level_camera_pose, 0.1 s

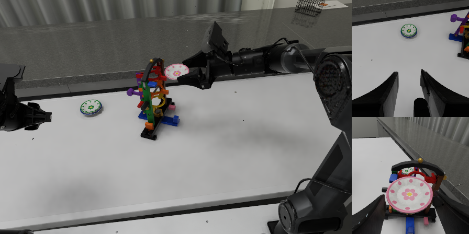R 11 351 535, -90 35 27, 25 -10 96, 61. L -331 356 383, -2 71 70, 100 6 -4, 32. Camera 582, -3 70 72, 100 4 0
R503588384410535527525490596061 L417589346498571570600506496032

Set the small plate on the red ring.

R501592388410533528529499596055 L417589346498571570600506496033
